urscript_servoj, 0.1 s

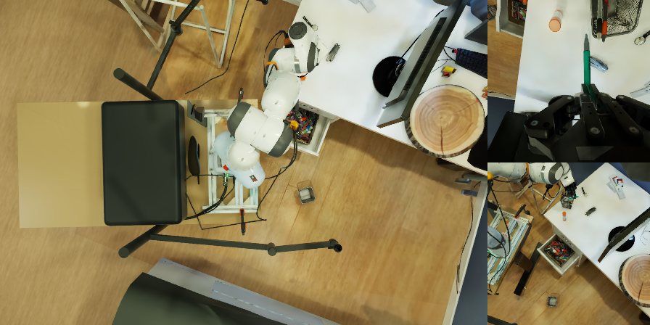R joints 36 6 20 -130 -37 143 87, 355 447 260, 38 -2 -92, 1 100 -2, 9. Camera 49 -12 1982, -2 0 -100, 100 -3 -2
servoj([0.6329, 0.1115, 0.3540, -2.2775, -0.6508, 2.4930, 1.5111])
rq_move(228)

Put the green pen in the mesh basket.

servoj([0.7552, 0.1677, 0.3709, -2.2376, -0.9345, 2.3946, 1.8965])
rq_move(254)
